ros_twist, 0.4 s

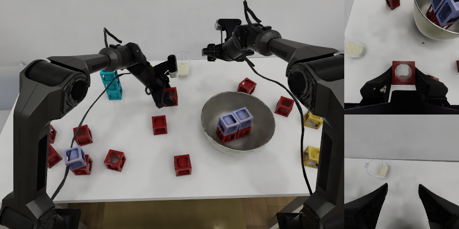R 533 -149 130, 58 17 -80, 11 -99 -13, 69. L 409 21 68, 6 -50 -86, -99 -12 0, 45. Camera -123 0 695, 59 2 -81, 1 -100 -2

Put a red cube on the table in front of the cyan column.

right_twist: {linear: {x: -0.036, y: -0.043, z: -0.039}, angular: {x: -0.04, y: 0.21, z: -0.44}}
right_gripper: {position: 0.068}
left_twist: {linear: {x: 0.000, y: 0.121, z: 0.047}, angular: {x: -0.01, y: 0.02, z: 0.38}}
left_gripper: {position: 0.020}
